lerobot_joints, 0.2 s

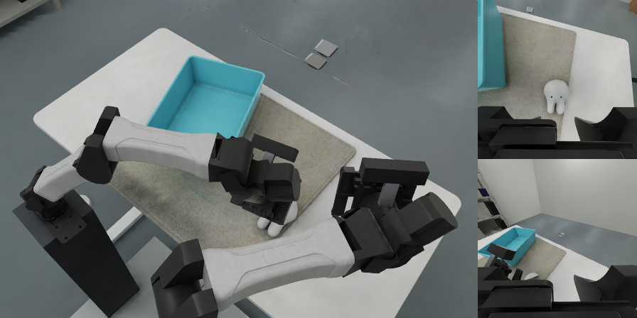R joints -28 91 84 -36 -62 -38, 401 -310 258, 73 61 -32, 64 -77 -1, 73. L joints -58 136 134 -69 -27 -68, 313 -166 103, 54 1 -84, 22 -97 13, 73. Camera -45 -425 932, 41 40 -82, 69 -72 0
{"right_j1.pos": -28.4, "right_j2.pos": 90.5, "right_j3.pos": 84.3, "right_j4.pos": -35.8, "right_j5.pos": -61.9, "right_j6.pos": -37.5, "right_grip.pos": 99, "left_j1.pos": -57.9, "left_j2.pos": 136.1, "left_j3.pos": 133.8, "left_j4.pos": -69.2, "left_j5.pos": -27.3, "left_j6.pos": -68.1, "left_grip.pos": 99}

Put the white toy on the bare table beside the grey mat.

{"right_j1.pos": -28.4, "right_j2.pos": 90.5, "right_j3.pos": 84.3, "right_j4.pos": -35.8, "right_j5.pos": -61.9, "right_j6.pos": -37.5, "right_grip.pos": 99, "left_j1.pos": -58.1, "left_j2.pos": 138.4, "left_j3.pos": 135.0, "left_j4.pos": -71.8, "left_j5.pos": -26.2, "left_j6.pos": -68.8, "left_grip.pos": 99}
